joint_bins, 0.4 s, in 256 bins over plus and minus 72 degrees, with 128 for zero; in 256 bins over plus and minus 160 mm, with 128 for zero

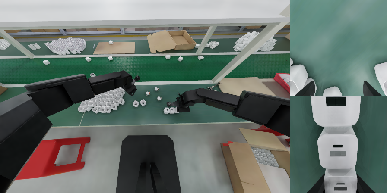R joints -41 45 79 -92 -37 36 63, 433 -217 39, 0 0 -100, 100 0 0, 33. L joints 53 -29 -83 78 62 8 -73, 561 142 72, 1 0 -100, -69 -72 -1, 57. Torso joints 40. Base. Camera 216 24 602, 50 0 -86, 0 -100 -1

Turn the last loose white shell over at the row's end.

128 128 128 128 128 128 128 67 126 128 127 155 128 175 119 148 128 128 128 128
